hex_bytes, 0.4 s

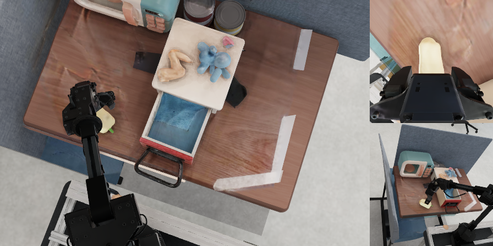R -177 1093 188, -1 100 -1, 79 1 61, 55. Camera 1161, 0 99 15, 100 0 0

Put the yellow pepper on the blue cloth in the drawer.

7F77E990C8007F6773000
